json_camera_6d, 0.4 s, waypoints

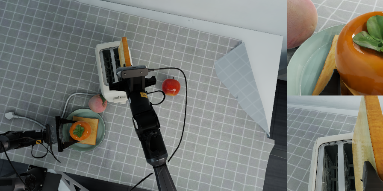R -52 -90 673, -26 -73 63, 96 -14 24, 11. L -282 152 873, 90 -8 42, 14 99 -11, 71. Camera 922, 1 -10 -99
{"right": {"position": [-0.052, -0.090, 0.673], "rotation": [0.084, -0.670, -0.738, 0.961, -0.140, 0.237], "gripper": 0.011}, "left": {"position": [-0.282, 0.152, 0.873], "rotation": [0.408, -0.153, -0.900, 0.135, 0.985, -0.106], "gripper": 0.071}}

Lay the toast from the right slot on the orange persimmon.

{"right": {"position": [-0.051, -0.091, 0.659], "rotation": [0.093, -0.655, -0.750, 0.960, -0.141, 0.242], "gripper": 0.009}, "left": {"position": [-0.282, 0.152, 0.873], "rotation": [0.408, -0.151, -0.900, 0.135, 0.985, -0.104], "gripper": 0.065}}
